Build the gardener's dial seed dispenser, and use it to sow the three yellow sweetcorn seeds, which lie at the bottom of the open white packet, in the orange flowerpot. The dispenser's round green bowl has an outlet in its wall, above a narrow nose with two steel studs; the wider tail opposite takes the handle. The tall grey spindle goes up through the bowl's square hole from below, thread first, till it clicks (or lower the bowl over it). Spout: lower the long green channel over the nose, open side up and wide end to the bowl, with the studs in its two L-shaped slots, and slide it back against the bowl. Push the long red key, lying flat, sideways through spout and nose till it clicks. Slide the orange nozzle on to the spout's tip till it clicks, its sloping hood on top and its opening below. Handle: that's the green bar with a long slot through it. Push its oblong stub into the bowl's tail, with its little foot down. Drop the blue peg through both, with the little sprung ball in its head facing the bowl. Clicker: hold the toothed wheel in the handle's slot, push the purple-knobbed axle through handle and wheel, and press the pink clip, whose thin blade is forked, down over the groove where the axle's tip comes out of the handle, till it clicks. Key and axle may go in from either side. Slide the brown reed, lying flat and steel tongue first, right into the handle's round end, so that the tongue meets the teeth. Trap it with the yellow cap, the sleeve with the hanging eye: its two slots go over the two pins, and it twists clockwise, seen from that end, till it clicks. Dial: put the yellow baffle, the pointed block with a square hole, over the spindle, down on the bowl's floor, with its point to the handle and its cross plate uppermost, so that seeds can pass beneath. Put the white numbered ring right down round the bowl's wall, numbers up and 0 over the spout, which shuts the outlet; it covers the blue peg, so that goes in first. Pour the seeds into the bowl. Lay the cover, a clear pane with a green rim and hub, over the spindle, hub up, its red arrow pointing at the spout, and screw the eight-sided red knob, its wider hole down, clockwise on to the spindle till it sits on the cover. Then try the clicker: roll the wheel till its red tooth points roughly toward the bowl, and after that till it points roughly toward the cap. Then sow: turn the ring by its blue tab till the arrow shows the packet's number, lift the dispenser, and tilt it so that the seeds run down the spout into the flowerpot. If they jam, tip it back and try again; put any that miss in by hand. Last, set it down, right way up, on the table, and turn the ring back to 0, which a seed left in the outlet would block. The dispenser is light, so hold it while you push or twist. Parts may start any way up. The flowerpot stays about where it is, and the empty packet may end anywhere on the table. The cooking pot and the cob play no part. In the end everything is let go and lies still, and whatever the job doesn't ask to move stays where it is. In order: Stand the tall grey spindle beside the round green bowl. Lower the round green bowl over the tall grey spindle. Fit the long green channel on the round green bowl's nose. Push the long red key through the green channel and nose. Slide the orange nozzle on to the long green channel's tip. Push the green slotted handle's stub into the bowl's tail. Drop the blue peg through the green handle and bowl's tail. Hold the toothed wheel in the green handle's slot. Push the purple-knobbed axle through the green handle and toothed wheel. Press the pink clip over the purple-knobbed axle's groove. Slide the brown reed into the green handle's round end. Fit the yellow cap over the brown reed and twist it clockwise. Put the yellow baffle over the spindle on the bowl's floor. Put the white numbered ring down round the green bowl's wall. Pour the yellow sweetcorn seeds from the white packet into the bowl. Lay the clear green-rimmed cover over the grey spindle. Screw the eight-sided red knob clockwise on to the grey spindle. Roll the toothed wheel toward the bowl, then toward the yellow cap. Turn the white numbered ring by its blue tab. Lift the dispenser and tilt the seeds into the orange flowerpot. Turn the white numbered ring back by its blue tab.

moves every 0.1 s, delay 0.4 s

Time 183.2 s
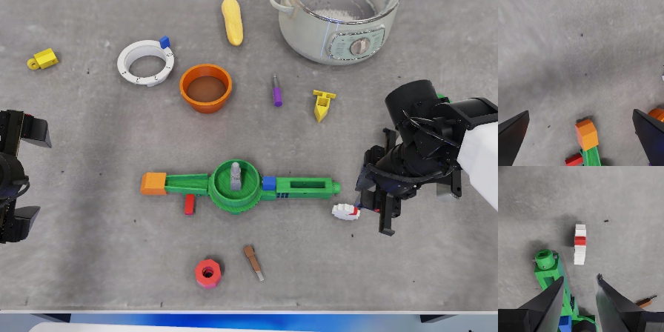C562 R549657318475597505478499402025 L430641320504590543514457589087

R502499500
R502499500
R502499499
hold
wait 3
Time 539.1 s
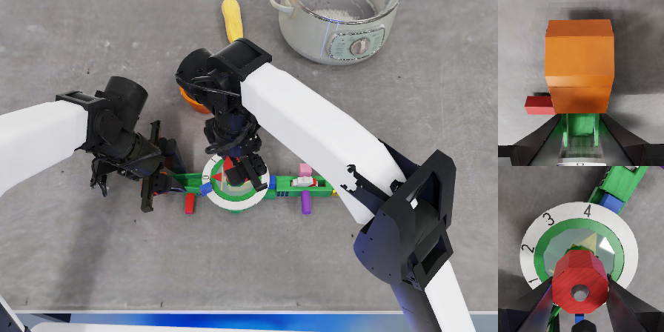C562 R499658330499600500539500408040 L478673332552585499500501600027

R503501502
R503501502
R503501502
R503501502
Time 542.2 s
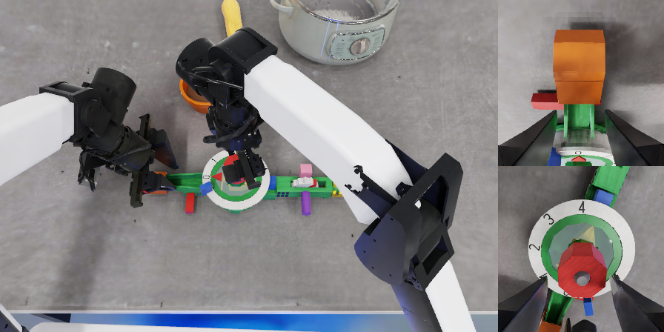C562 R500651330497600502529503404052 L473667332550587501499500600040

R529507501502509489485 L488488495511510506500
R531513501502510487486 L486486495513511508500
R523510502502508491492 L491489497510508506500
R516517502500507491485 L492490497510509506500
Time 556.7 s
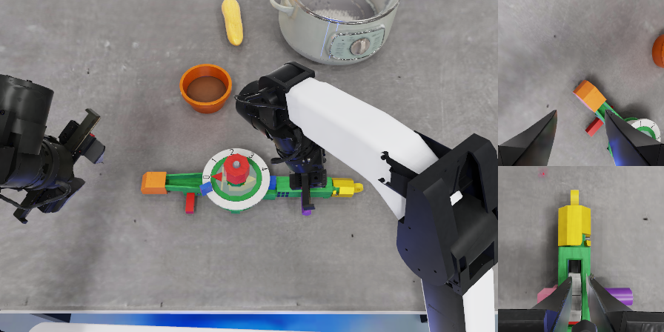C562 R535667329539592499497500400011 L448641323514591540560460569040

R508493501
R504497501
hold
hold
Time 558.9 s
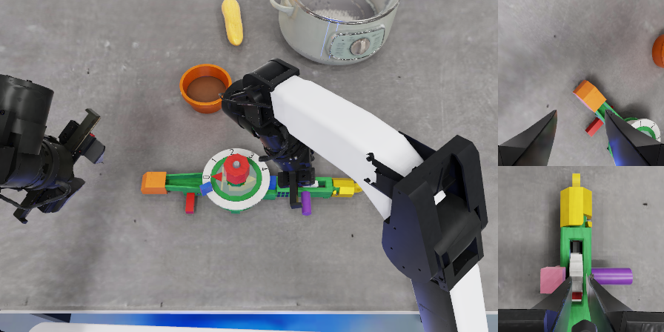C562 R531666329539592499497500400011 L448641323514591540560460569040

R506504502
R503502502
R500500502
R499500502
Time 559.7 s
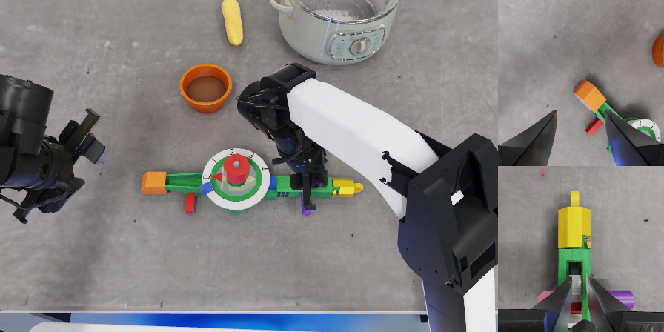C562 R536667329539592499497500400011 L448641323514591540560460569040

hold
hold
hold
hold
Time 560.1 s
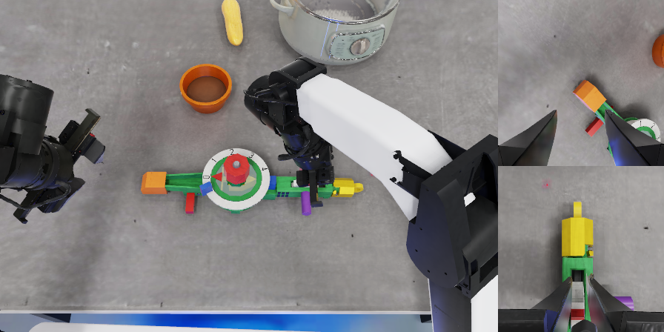C562 R538665330538592499497501400011 L448641323514591540560460569040

R488497500
R476494500
R471498499
R473503497
R487509498
R498512498
R502509500
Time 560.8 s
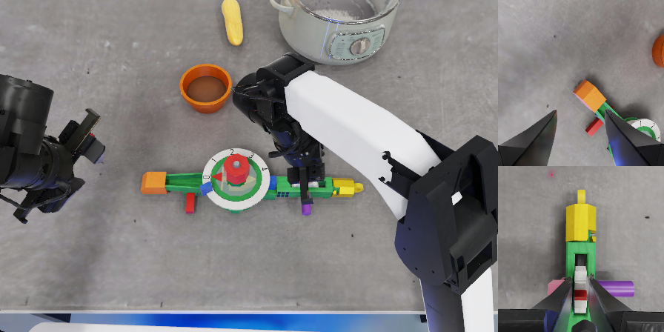C562 R532664330538592501498502400011 L448641323514591540560460569040

R500504502
R503501502
R507499502
R509498502
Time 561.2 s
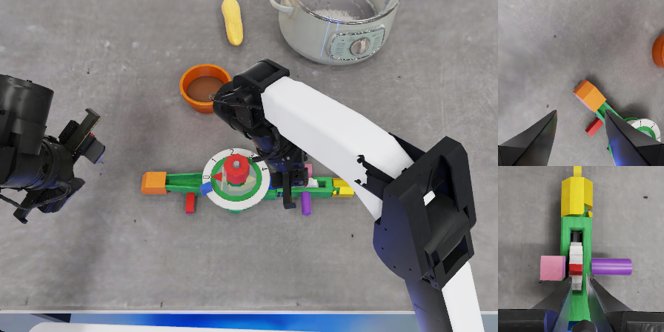C562 R528666329539592500498500400011 L448641323514591540560460569040

R510498502
R508499501
R508500502
R508501503
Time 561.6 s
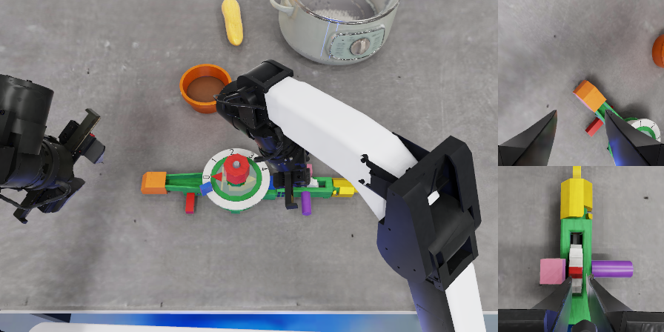C562 R529666329539592499497500400011 L448641323514591540560460569040

R508502503
R508504503
R507505503
R504504503
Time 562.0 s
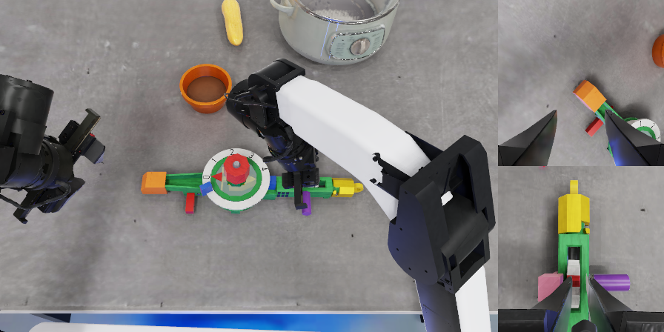C562 R533666329539592499497500400011 L448641323514591540560460569040

R501502503
R499500503
R504496502
R509492502
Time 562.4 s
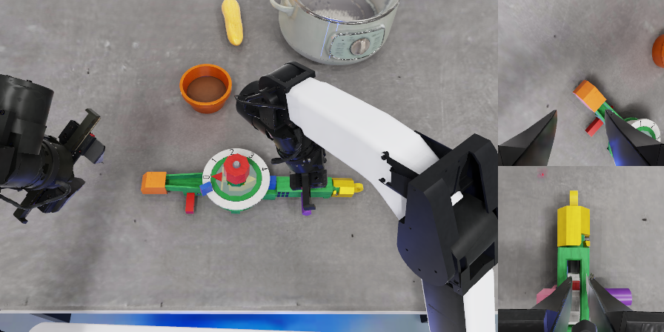C562 R536667329539592498497500400011 L448641323514591540560460569040

R508493502
R504498502
hold
hold
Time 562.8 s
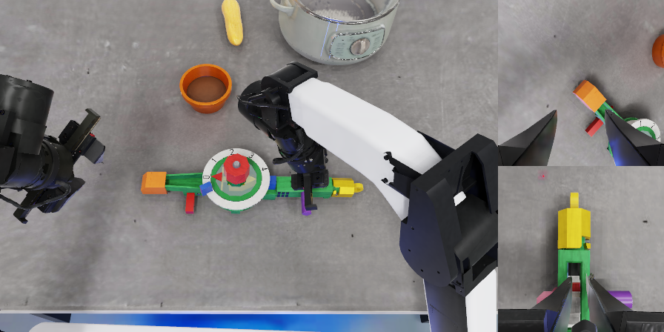C562 R536666329538592499497500400011 L448641323514591540560460569040

R490498500
R480494500
R476496499
R477500497
R488507498
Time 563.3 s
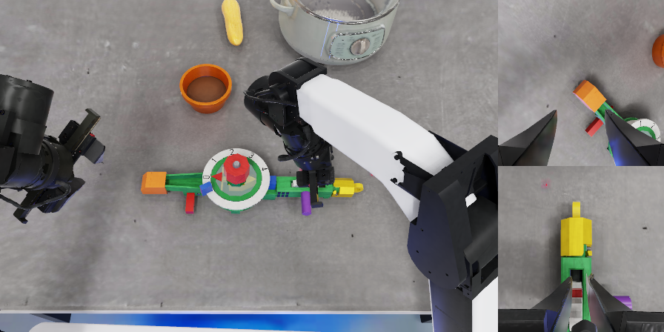C562 R537665330538592500497501400011 L448641323514591540560460569040

R497511498
R501509500
R499505501
R502501501
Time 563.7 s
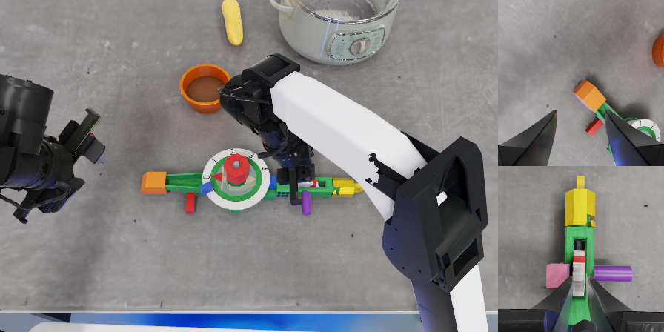C562 R529664330539592501499501400011 L448641323514591540560460569040

R506500501
R508500502
R509501502
R508502502
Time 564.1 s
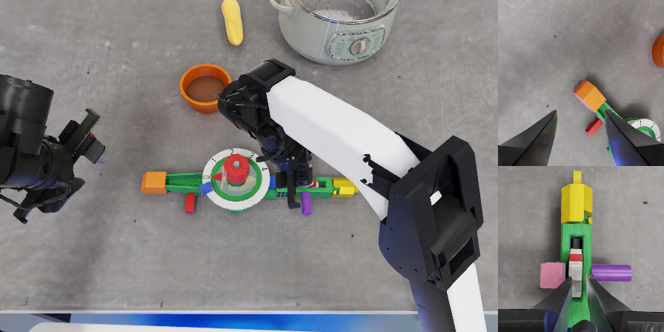C562 R530666329539592500498500400011 L448641323514591540560460569040

R507502502
R504502502
R501501502
hold
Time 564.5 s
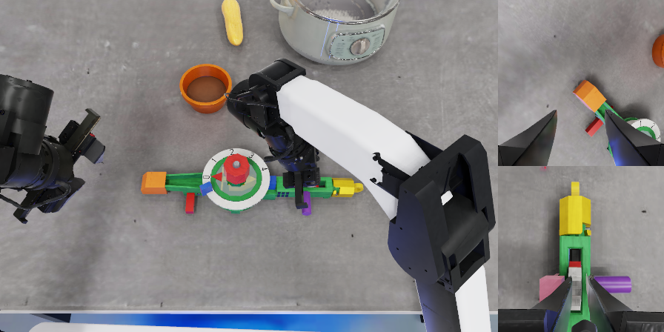C562 R533666329539592499497500400011 L448641323514591540560460569040

R503494502
R506489502
R506491501
R503496500
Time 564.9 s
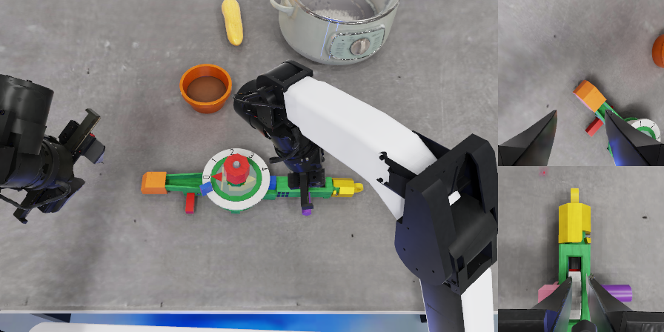C562 R535666329539592499497500400011 L448641323514591540560460569040

hold
hold
R503500500500500508500 L506502501499508504500
R505500501500499515500 L512504501498515508500
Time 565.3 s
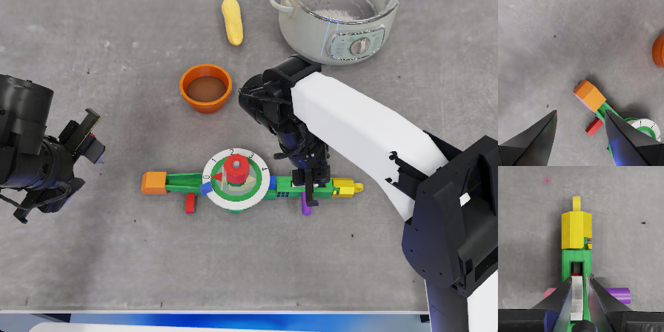C562 R536664330538592500497501400011 L448641323514591540560460569040

R504500504500500521500 L515507501498520510500
R501502504501499522500 L513507500498520511500
R499503503501499522514 L513506501498520510500
R499501503501499521514 L514506501498521510500
R499501504501499521521 L514506500498521510500
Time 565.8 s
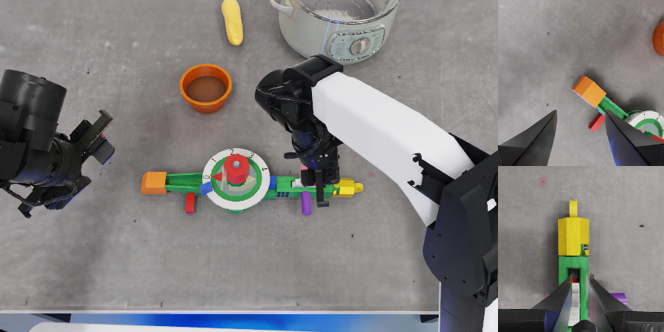C562 R539664329528596499497500400011 L452641323514592537569464562040

R500501504501499522514 L514506500498521510500
R500500504502499522514 L513506500498521510500
R500499504502499522508 L513507500497521509500
R498498504502498515505 L513506500497522509500
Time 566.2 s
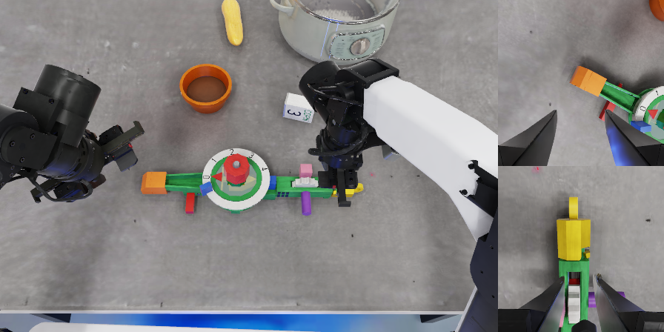C562 R541664329503600499496499400027 L458644323513594532587474543040

R496498504502498507500 L514506500497522508500
R495498503502499503500 L514506500497522508495
R496499503 L514506500497522508495
R496499503 L514506500497522507494
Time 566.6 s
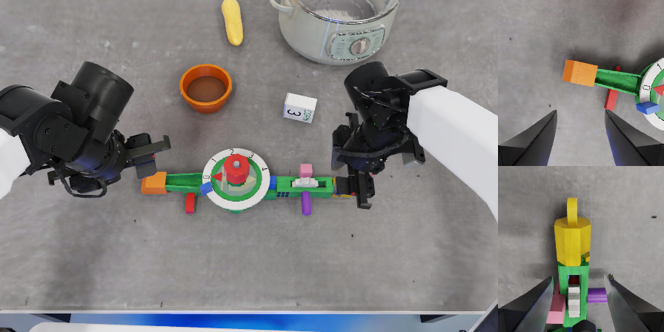C562 R543665329479598499496498400043 L464646323510596526597485519040

R497499503 L514506500497522507500
R497499502 L514507500497522506500
R497499502 L514507499496522506500
R497499502 L514506499496523506500
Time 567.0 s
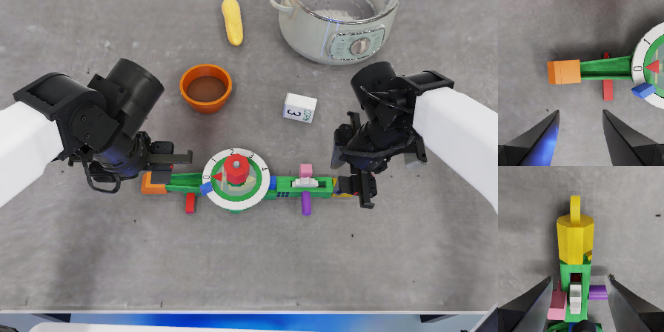C562 R542664329476597500497499400044 L470648323508598520600494492035

R497499503 L515506499496523505500
R497499503 L515507499496523505494
R497499502 L515507498495523504494
R498499502 L515507498495523504494
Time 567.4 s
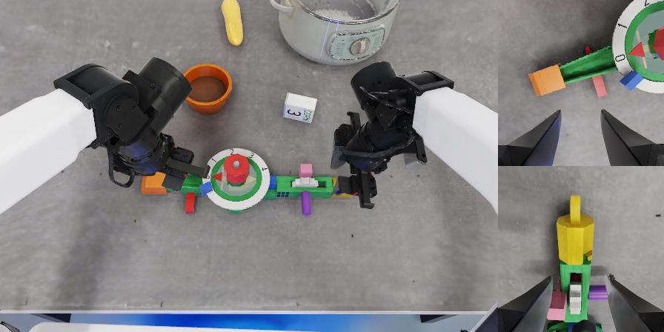C562 R542664329476597500497499400044 L476651324505599514594500466033

R498499502 L515507498495523504500
R498499502 L515506497495521503500
R498499502 L513506497495518502500
R498499501 L510505497495515502500
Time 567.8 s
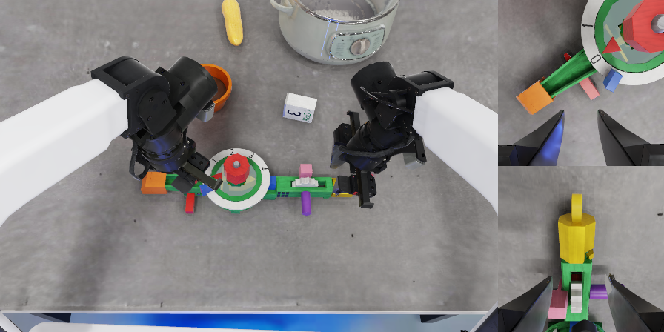C562 R542664330475597500497499400044 L481653324502600510581504441027

R498499501 L506504496496510501500
L506504496496509501500
L508504496496509500500
L509505496496511500500
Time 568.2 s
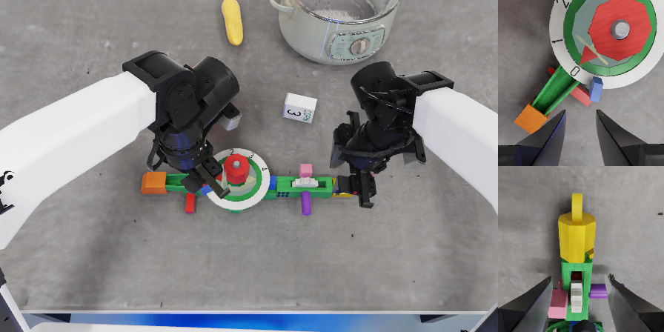C562 R542664330475597500497499400044 L486655324500600505564504424025

L509504496496511501500
L506503497497508501500
L503503496497504500500
L501502496498502500500
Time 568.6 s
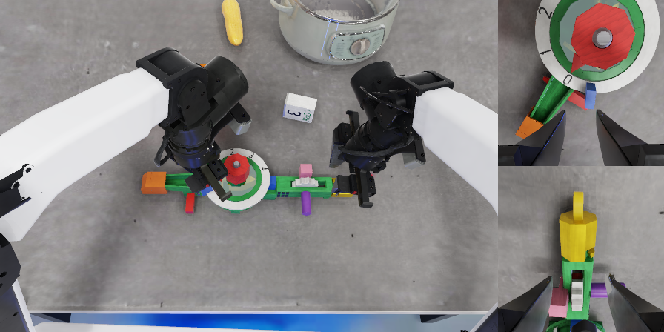C562 R542664330475597500497500400044 L487656324499600503557503418025

L502502497
L501502497
L501502496
L501502496
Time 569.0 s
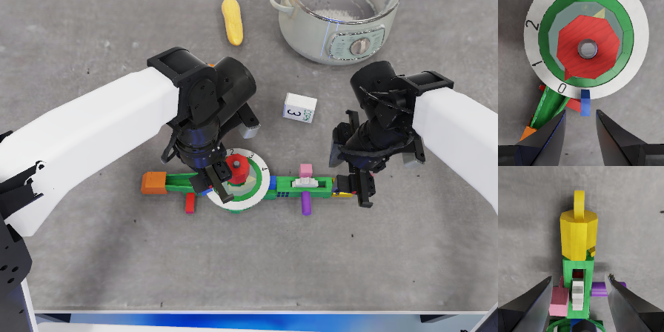C562 R542664330474597501497500400044 L489656324499600502548503412025

L501502496
L501502496
L501502496
L501502496
L501502497
L501502498
L500502498
L501502498
L501502498
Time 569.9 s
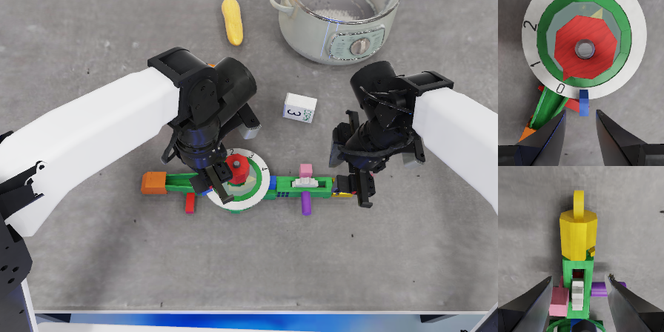C562 R542664330474597501497500400044 L490656324499600502548502412025

L501501498
L500501498
L500502498
L501502498
L500501498
L500501498
R498509501 L500501498
R496516501500499500500 L501501499
R496517501 L501501499
R497514501 L500501499
R497512501
R497511501
R498508501
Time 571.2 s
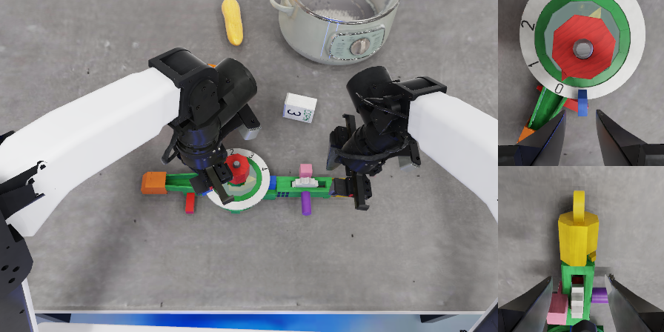C562 R541667330474597500498500400044 L490656324499600501548502412025

R498508501
R498509500
R498509500
R499508500
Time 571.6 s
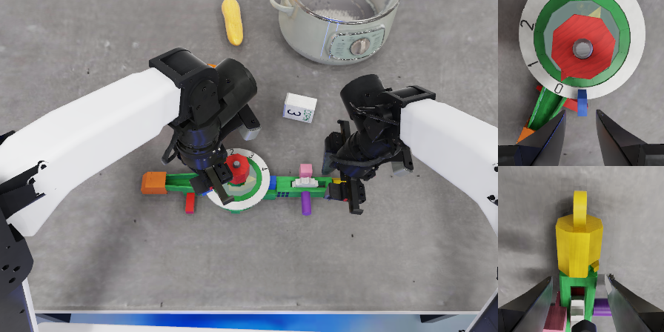C562 R540671330474597501498500400044 L490656323499600501548502412025

R500505500499500499460
R500503500499500499460
R500501500499500500470
R501501500499500500471
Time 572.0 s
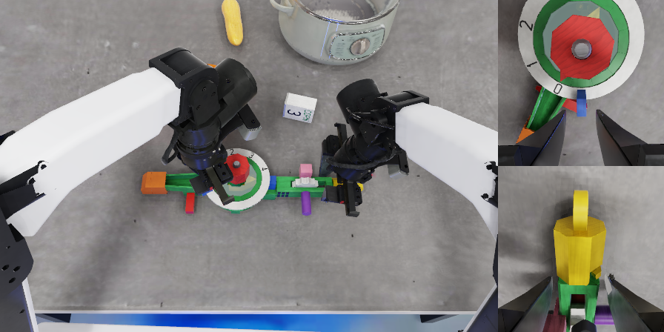C562 R539674330474597501498500400044 L490656323499600501548501412025

R500501500499500500471
R501501500500500499471
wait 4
R500501500 L500507500
R500500499 L500512500
L501513502
R500500499 L502510503
L501506502
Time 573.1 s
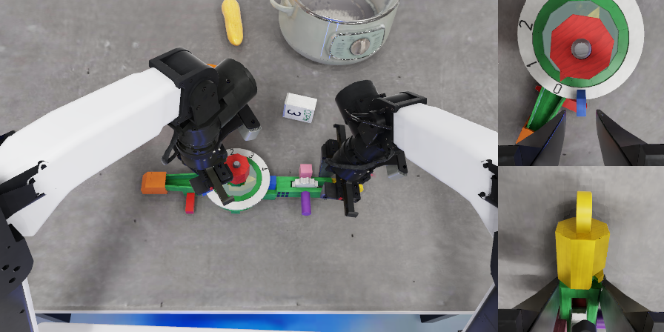C562 R539675330474597500498500400030 L490657323498600500547501412025

L501505502
L501506502
L501507502
L501508501
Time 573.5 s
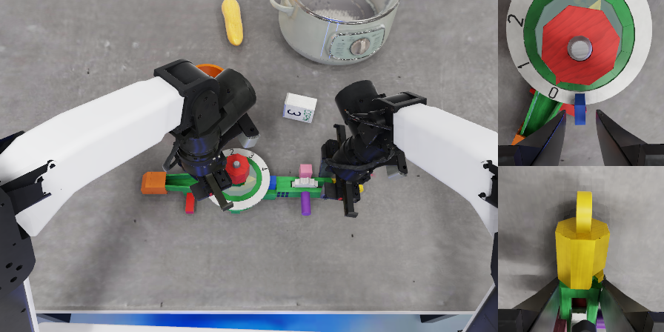C562 R539675330474597500498500400030 L489661323498600500548501412025

L501505501
L502502502500500500474
L502500502500500500474
L501499501500500500488
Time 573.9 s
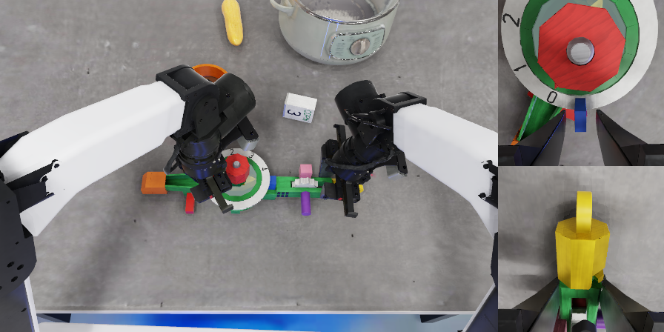C562 R539675330474597500498500400030 L489664323498600500548501412025

L501499501501500499492
L501499501501500499492
L501499501500500500492
hold
